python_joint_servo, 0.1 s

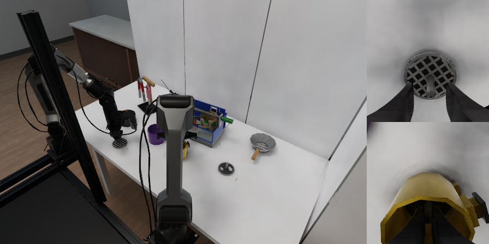R joints 40 115 -71 -1 48 2, 292 -74 48, 2 1 -100, 62 -79 0, 9. L joints -35 89 -32 3 34 -4, 179 185 41, 2 -2 -100, -56 -83 0, 35. Camera -252 -534 764, 61 48 -63, 62 -78 0
right.servo_j([0.693, 2.005, -1.236, -0.026, 0.839, 0.033])
right.gripper.move(0.009)
left.servo_j([-0.605, 1.561, -0.559, 0.057, 0.595, -0.069])
left.gripper.move(0.035)

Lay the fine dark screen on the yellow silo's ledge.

right.servo_j([0.689, 2.009, -1.234, -0.019, 0.847, 0.025])
right.gripper.move(0.000)
left.gripper.move(0.034)
